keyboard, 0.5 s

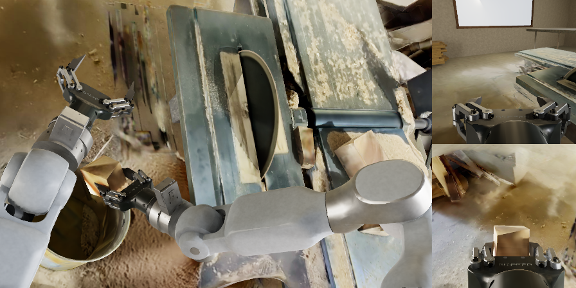R 176 974 288, -49 71 51, 74 3 67, 61. L 121 757 442, 34 27 90, 94 0 -35, 102. Camera 860, 39 85 36, 91 -42 0

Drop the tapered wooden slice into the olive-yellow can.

R> a5 f11 s2 x42
